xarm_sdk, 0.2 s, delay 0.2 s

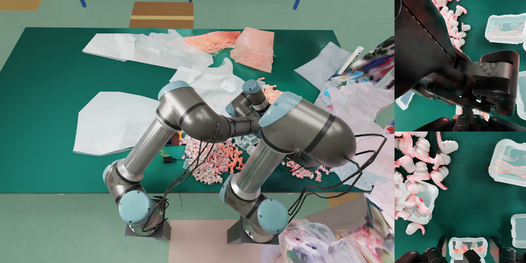R 495 -363 14, 42 -2 -91, 3 100 0, 63. L 510 -359 28, -13 -55 -82, -5 83 -55, 0. Camera -154 31 1078, 49 1 -87, 5 -100 2
right.set_servo_cartesian([495.2, -363.3, 14.4, -179.8, 25.0, 178.5])
right.set_gripper_position(611)
left.set_servo_cartesian([509.7, -359.4, 28.3, -146.1, -7.8, 178.0])
left.set_gripper_position(0)

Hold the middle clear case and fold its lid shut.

right.set_servo_cartesian([495.2, -363.3, 14.5, -179.7, 25.0, 178.5])
right.set_gripper_position(543)
left.set_servo_cartesian([519.1, -359.7, 44.9, -146.1, -7.8, 178.0])
left.set_gripper_position(1)
